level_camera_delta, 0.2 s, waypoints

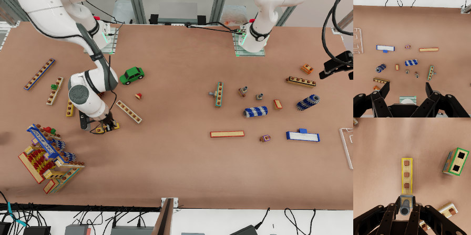R -351 877 263, -3 100 -1, -28 0 96, 31. L 477 432 276, -2 100 7, -100 -2 1, 88. Camera 935, 0 95 32, 100 0 0

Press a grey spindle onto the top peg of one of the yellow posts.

R502501500502500496469
